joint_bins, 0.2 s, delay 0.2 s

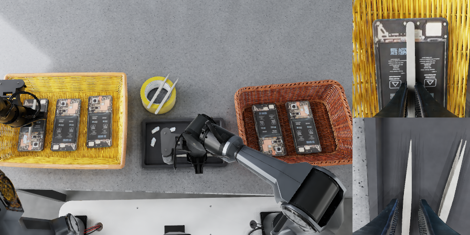R joints 49 99 -64 0 62 -45, 205 -62 16, -1 0 -100, 100 4 -1, 20. L joints 24 97 -64 -6 53 25, 313 416 37, 20 0 -98, 2 -100 0, 8. Camera -1 4 861, 35 -2 -94, -2 -100 1

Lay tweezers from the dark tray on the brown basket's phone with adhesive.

128 127 130 128 125 128 4 128 128 128 128 128 128 63
